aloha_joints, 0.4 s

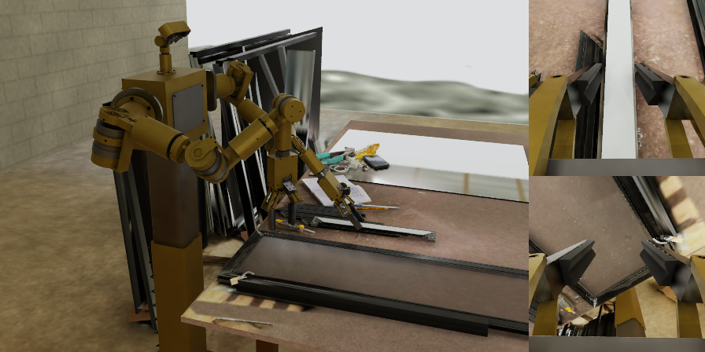R joints -17 66 57 -69 49 127 74, 490 -287 173, 0 0 -100, -59 -81 0, 61. L joints 25 96 -9 -48 -24 74 -81, 663 113 31, 64 3 -77, 5 -100 1, 43. Camera 943 -1675 864, -32 88 -34, 94 34 0
[0.429, 1.684, -0.159, -0.836, -0.415, 1.285, -1.415, 0.48, -0.304, 1.147, 0.997, -1.207, 0.848, 2.218, 1.291, 0.67]

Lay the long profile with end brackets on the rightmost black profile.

[0.430, 1.691, -0.156, -0.826, -0.421, 1.288, -1.411, 0.00, -0.299, 1.146, 0.986, -1.204, 0.862, 2.214, 1.294, 0.68]
